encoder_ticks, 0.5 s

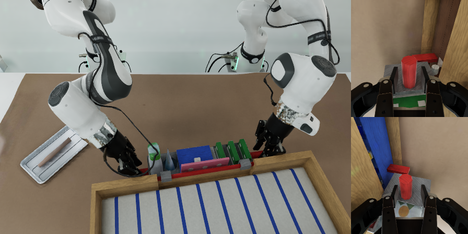R joints 2 30 15 -92 26 138 75, 713 -129 129, 18 47 -86, -95 -15 -28, 46. L joints -17 14 5 -109 -20 136 -94, 658 274 130, 19 -25 -95, 98 15 15, 39. Camera 1060 -13 860, -60 1 -80, 1 100 0
2073,2389,2222,1004,2346,3614,2905,46,1858,2211,2101,804,1825,3601,983,39

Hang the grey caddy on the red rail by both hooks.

2011,2259,2219,979,2357,3493,2899,45,1857,2100,2133,839,1861,3451,959,39
